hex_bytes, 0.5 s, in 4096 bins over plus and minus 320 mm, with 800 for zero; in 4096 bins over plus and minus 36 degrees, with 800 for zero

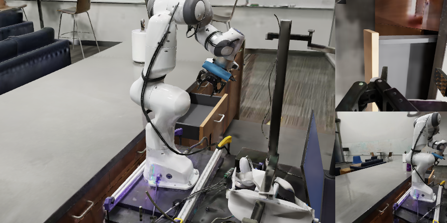R 183 655 1765, -39 91 13, -84 -42 34, 70. Camera 865, 0 39 92, 100 0 0

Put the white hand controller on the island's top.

80F8067F581A7F37F933D
